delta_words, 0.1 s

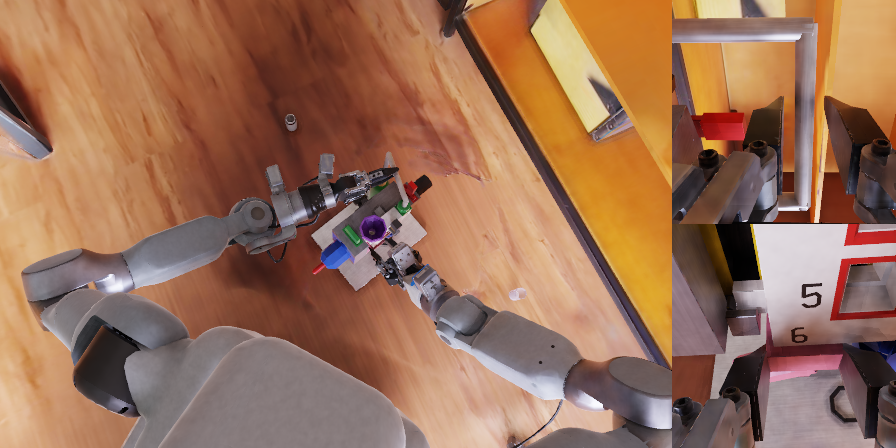R 93 1274 229, -49 62 62, 78 0 63, 36. L 112 1083 339, 94 0 34, 0 -100 1, 22. Camera 1427, 0 98 21, 100 0 0

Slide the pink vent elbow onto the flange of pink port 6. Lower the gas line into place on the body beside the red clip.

R left 1 up 1 away 1 tipaway 1 open 13 L right 0 tipaway 0 close 1
